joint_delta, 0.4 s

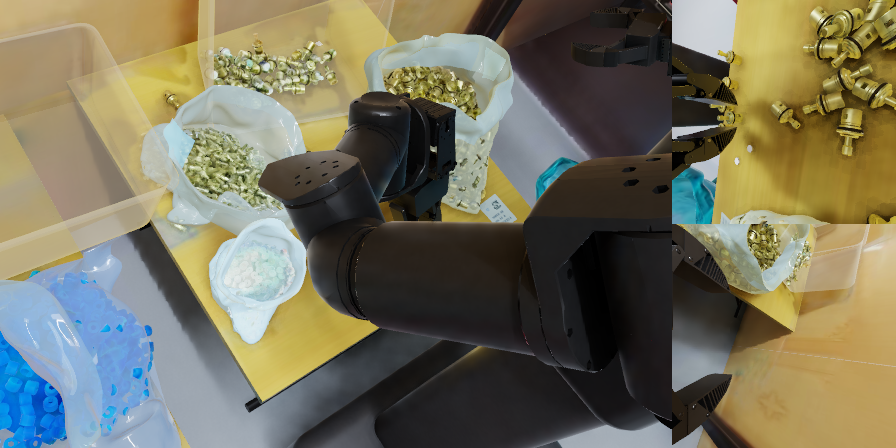R joints 17 -10 -39 -110 10 26 63, 376 -450 192, 77 29 -56, 36 -93 1, 94. L joints -42 13 -82 -68 155 27 81, 215 -31 39, -49 -6 -87, 15 -99 -2, 29. Camera 51 522 884, 26 -46 -85, -56 -79 25

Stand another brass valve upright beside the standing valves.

L456600488279580387557501
